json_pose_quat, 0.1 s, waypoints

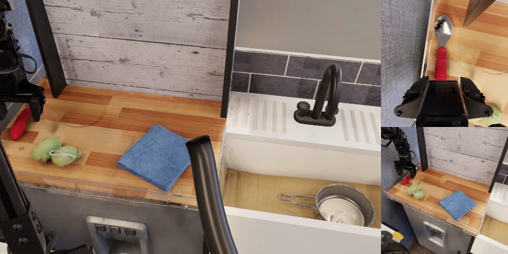R 297 218 180, -2 10 -99, 21 -97 -10, 50. Camera -121 -158 618, 70 13 -70, 18 -98 0
{"arm": {"position": [0.297, 0.218, 0.180], "rotation": [0.050, -0.993, -0.106, 0.007], "gripper": 0.050}}

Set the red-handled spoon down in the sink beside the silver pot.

{"arm": {"position": [0.297, 0.219, 0.180], "rotation": [0.051, -0.993, -0.108, 0.004], "gripper": 0.051}}
